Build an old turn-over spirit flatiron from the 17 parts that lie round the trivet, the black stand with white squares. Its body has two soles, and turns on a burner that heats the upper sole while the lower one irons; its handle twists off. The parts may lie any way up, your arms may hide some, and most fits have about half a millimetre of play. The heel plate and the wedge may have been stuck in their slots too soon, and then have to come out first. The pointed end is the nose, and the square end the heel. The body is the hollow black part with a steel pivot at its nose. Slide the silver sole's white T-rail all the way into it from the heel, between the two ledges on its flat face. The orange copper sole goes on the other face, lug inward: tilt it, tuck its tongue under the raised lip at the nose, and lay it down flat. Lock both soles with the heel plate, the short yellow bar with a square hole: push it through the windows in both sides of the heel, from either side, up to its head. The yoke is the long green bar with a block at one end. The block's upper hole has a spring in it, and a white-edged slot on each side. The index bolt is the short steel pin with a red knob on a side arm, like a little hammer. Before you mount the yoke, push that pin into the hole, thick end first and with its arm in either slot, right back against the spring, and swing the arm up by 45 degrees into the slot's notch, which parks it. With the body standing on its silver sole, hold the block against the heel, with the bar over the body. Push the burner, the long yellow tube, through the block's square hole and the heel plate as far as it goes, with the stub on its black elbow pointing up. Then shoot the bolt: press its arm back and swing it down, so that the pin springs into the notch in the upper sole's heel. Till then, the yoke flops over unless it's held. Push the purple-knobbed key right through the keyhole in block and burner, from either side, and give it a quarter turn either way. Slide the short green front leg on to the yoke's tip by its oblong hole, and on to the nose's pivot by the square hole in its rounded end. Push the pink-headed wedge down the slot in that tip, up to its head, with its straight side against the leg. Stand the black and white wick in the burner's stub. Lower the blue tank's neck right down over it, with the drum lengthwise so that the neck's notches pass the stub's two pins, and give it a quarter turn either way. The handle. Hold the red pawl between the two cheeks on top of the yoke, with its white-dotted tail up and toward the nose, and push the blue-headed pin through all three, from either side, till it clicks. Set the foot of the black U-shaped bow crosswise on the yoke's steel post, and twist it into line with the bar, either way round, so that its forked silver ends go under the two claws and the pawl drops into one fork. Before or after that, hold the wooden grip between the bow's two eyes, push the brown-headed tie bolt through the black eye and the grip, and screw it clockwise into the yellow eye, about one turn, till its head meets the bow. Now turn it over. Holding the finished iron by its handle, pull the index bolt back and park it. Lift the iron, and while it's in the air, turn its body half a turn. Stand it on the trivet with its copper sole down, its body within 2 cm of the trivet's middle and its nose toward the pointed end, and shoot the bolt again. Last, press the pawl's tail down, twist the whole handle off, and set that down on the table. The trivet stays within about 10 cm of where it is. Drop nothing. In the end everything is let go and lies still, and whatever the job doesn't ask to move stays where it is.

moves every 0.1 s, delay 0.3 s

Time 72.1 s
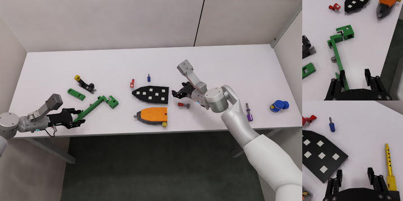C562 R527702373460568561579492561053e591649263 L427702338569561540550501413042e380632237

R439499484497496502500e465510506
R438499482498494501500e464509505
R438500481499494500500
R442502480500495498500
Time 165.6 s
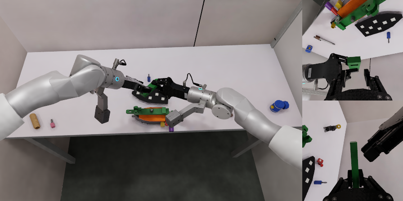C562 R500662355413520545489403522012e606623265 L497657346554578532429522566039e403592270

hold
R501499502
R501499502
hold
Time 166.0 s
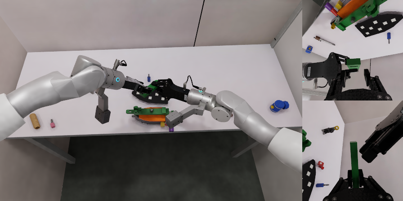C562 R500663354413518545493403525012e606624264 L497658346554578532429522567039e404593271

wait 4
L505507502
L510515505
L511517504
L509514504
L504507503499499500461
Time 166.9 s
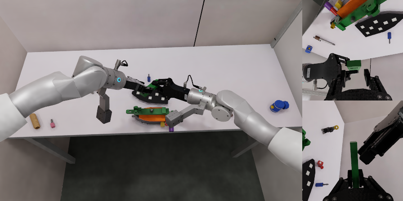C562 R501663355413518546493403525012e606624265 L498660347554577532429522567039e405593271

L501503501499499501461
L500500500500500500474
L500499500500500500475
L500499499500500500475
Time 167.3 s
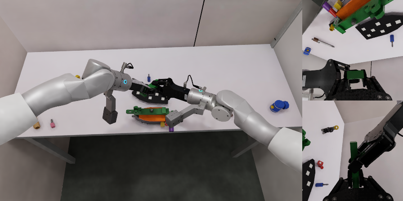C562 R501663355413518546493403525012e606624265 L501664348554578532428522566026e408595274

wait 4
R500500500500500500515
R500500500500501500515
R500500500500501500512
hold
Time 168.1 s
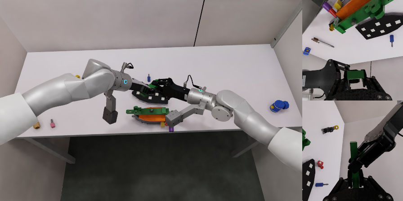C562 R501663355413518546493403525012e606624265 L501664348554578532428522566026e408595274

hold
hold
hold
hold
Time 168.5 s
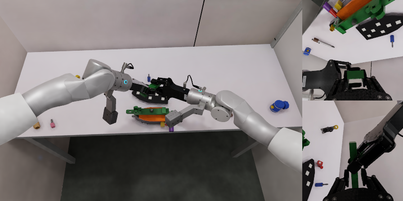C562 R500662355413518546493403525025e607624264 L501664348554578532428522566026e408595274

hold
R511498495
R522496489
R523495489
R517496490
R508498494
R503500498
R508501504503499497500
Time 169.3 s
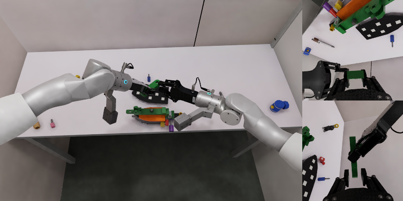C562 R508661351413518547494403525025e611622260 L501664348554578532428522566026e408595274

R516501510505500493500
R515499520506502493500 L494507502495494497490
R507497524507502494500 L488513503490487494490
R500497519505502496500 L478523505484479491490
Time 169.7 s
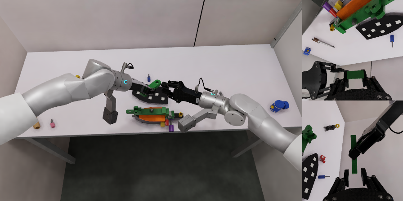C562 R511661351413519546490403522025e612621258 L501664348554578532428522566026e407595274

R497497514503502498500 L474528505480473489490
R497499507 L469531506479471489490
R499499503 L470531505478471490490
L469530504477471491490
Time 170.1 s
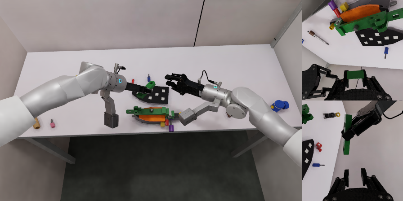C562 R514660358416522550484403516025e611620260 L496669349555578531419541542026e405599273

L470530503477471491490
L470529502476471491490
L471528501476471491490
L473526500476472491490e497520497
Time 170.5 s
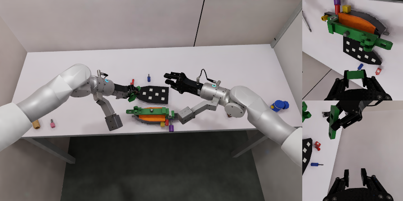C562 R513660359417522551484402515025e610620261 L484680351555579528420559489026e401606271

L475526497475473491490e498521497
L480524493473474490490
L482523491473475489490
L489520488473477489490
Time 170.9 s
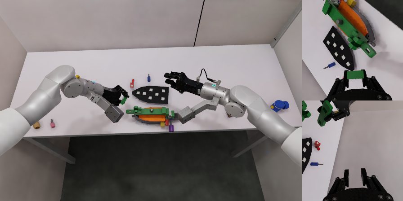C562 R513660360417522551484402515025e610620261 L474690351555580521444555437026e400612270

L494519484472479489490
L503515485477485490490
L508513485480489491490
L513508489486493494490
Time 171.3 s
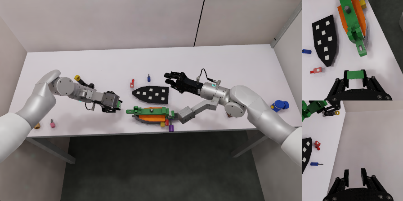C562 R513660360417522551483403515025e610620261 L468697347563577510481528406026e400619269

L513507493491495497490
L510503496496498498490
L503503497
L501502498
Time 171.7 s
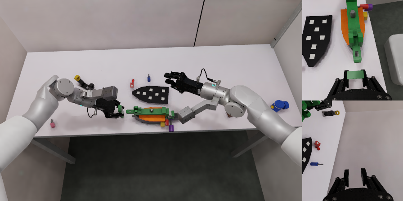C562 R513660360417522551483403515025e610620261 L471701342570571501497505400026e402624270

L501502499
L500502499
L500502499
L501502498
L501501498
L501501498
L500502499
L500502499
L500501499
L501501498
L501501498
L503503497501500500490
L505505496502500500490
L504505495
L502503496
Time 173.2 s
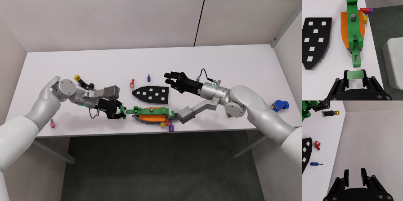C562 R513660360417522551483403515025e610620261 L473701341571570501499503400026e403624270

L500503498
L500503498
L500503498
L500502499
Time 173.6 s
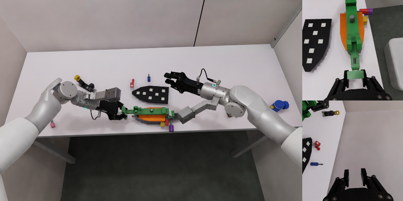C562 R513660360417522551483403515025e610620261 L474702341572570502499505400026e402624269

L500502499
L500503499
L500502498
L501502498
L501502498
L500502498
L500502498
L501503498
L502504498
L502504498
L502503497
L501503498
L500503498
L500503498
L500503498
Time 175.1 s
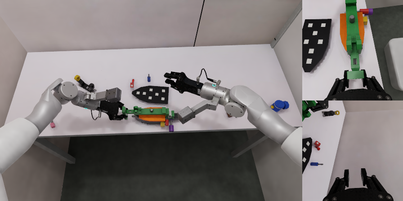C562 R513660360417522551483403515025e610620261 L475702341572570502499505400026e402625269

L500503498
L500503498
L500503498
L500502499
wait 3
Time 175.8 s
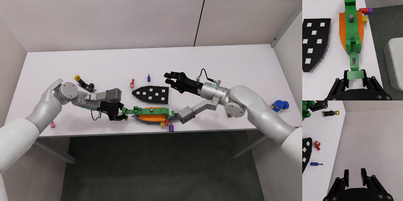C562 R513660360417522551483403515025e610620261 L475703340571570502498505400026e402625269

L501500499
L501499499
hold
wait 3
L499498501
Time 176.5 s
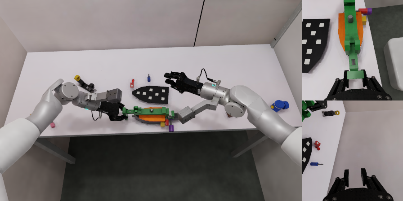C562 R513660360417522551483403515025e610620261 L475703340571570502498504400026e402625269

L499498502
L499499502
hold
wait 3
L503499500
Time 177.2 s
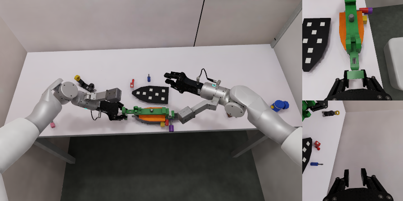C562 R513660360417522551483403515025e610620261 L474703340571570502498504400026e402625269

L506499500
L507499500
L507499500
L505499500
L503499500
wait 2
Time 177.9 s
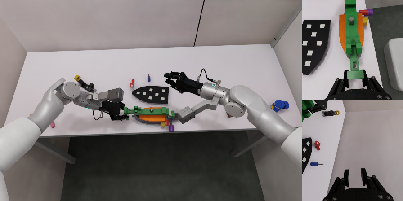C562 R513660360417522551483403515025e610620261 L476703340571570502498504400026e403625270

hold
L506500500
L510500500
L508499499
L503500500
hold
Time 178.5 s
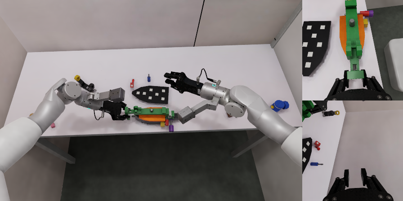C562 R513660360417522551483403515025e610620261 L478703341571570502499504400026e403625270

hold
hold
hold
L500498500
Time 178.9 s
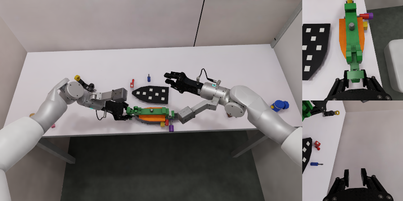C562 R513660360417522551483403515025e610620261 L480702340571570502498504400026e404625270

L500496501
L500497501
L499498500
L502499500
L504499500
L506499499
L507499499
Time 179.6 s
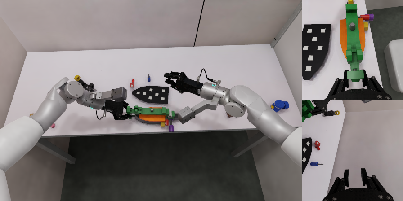C562 R513660360417522551483403515025e610620261 L480702341571570502498504400026e404625271

L505499500
L503499500
hold
hold
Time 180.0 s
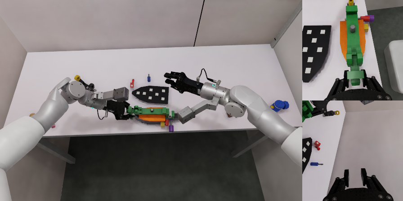C562 R513660360417522551483403515025e610620261 L481702341571570502499504400026e404625271

hold
L505500500500500501490
L509501500
L507501499
L502501499
hold
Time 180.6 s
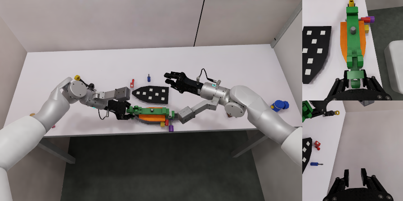C562 R513660360417522551483403515025e610620261 L483702341571571502499504400026e405625271

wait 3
L501500499500500500514
L501500499500500500511
L500500499500500500509
L498500501
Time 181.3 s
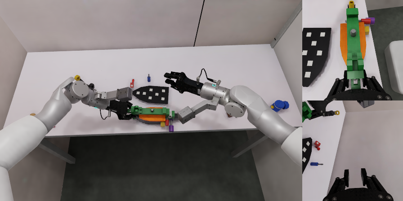C562 R513660360417522551483403515025e610620261 L484702341571571502499504400026e405625272

L498500501
L497501501
L488492501
L479483500
L467483502504500504494
L462489502507502506494
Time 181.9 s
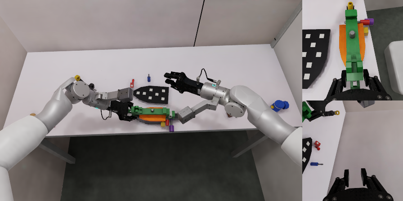C562 R513660360417522551483403515025e610620261 L484701340571571502498504400036e405624271

L450498499512506512500
L439504497516510518500
L435505494519513522500
L434506492519516524500
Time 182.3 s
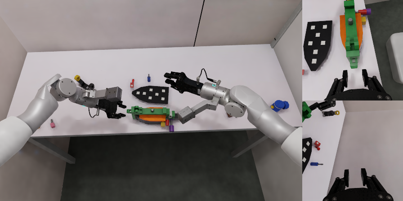C562 R513660360417522551483403515025e610620261 L470697340565576505494512401031e398619267

L435507488518518525500
L435507488517518527500e477493468
L437507486515519528500e480497468
L440506485513519527500
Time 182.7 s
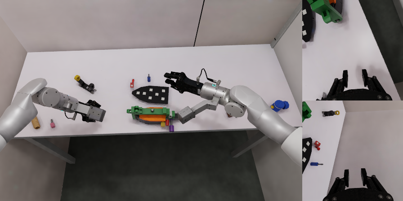C562 R513660360417522551483403515025e610620261 L443701338539590517465532412030e387612257

L441506484511518528500
L443506484510517528500
L452505485507515524500
L458504485504512521500
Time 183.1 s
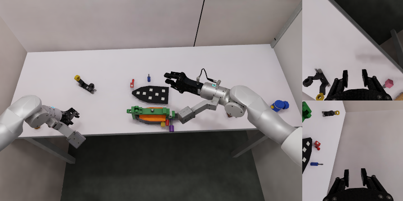C562 R513660360417522551483403515025e610620261 L415704334506594533429527435030e380610245

L470503489502509515500
L479503491501506510500
L489501496501502505500
L496501498
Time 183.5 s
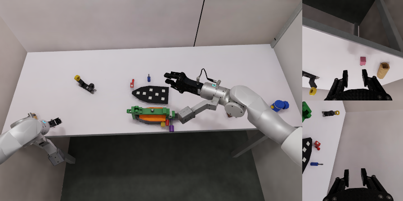C562 R513660360417522551483403515025e610620261 L396705329482588544411505454030e376609237

hold
L498500499
L498500499
L498500499
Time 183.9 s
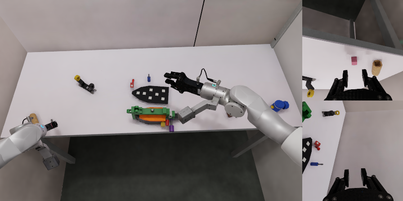C562 R513660360417522551483403515025e610620261 L392706328478586546409499458030e375609235

L497500500
L497500500
L498500500
hold
L498500500
L498500500
L498500500
L496508504
L495516509500500499500
L495520509
L494519508
L496517506
L496514505
L498508502500501500470
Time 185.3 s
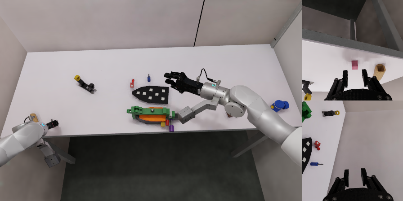C562 R513660360417522551483403515025e610620261 L391711331479586546410500457030e376610238

L499504500500501500470
L500502499500500500483
L499501499500500500487
L500501498499500500487
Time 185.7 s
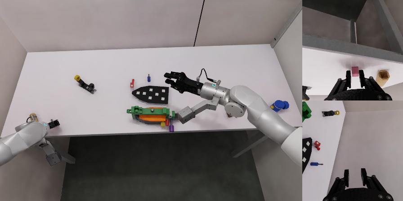C562 R513660360417522551483403515025e610620261 L390715333479586546409500458015e378612242

L500501499499500500487
hold
hold
hold
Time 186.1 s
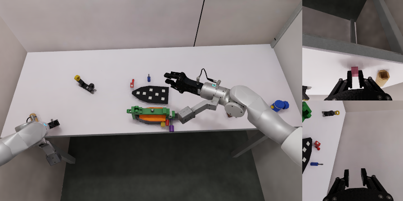C562 R513660360417522551483403515025e610620261 L389715333479586546409501458013e378612241

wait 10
L500492499
L500482499
L500479502
L501481504
L501489502
L501494503
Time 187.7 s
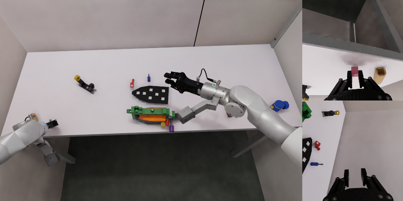C562 R513660360417522551483403515025e610620261 L389712332479587545409500458013e377611240

L500497502
L500497502
L500497502
L500497502
